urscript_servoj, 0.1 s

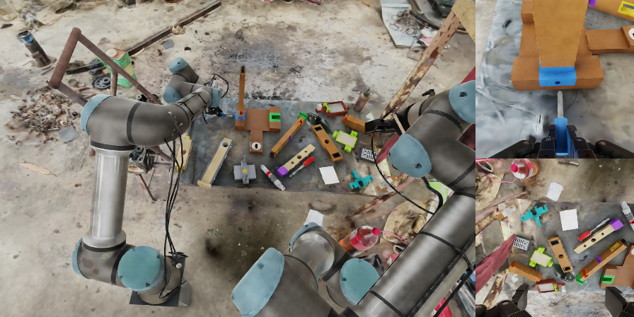R joints 46 -127 111 -96 -71 -42, 375 -360 412, 48 0 -88, -3 100 -2, 88. L joints 79 -44 75 -126 -121 -99, 747 164 40, -2 -52 -85, -100 5 0, 16. Camera -135 47 1015, 54 1 -84, 6 -100 2
servoj([0.7981, -2.2156, 1.9407, -1.6741, -1.2323, -0.7393]) # right
rq_move(0) # right
servoj([1.3870, -0.7690, 1.3093, -2.1933, -2.1147, -1.7237]) # left
rq_move(209) # left

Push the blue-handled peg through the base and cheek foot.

servoj([1.3787, -0.7689, 1.3392, -2.2585, -2.1172, -1.7886]) # left
rq_move(255) # left
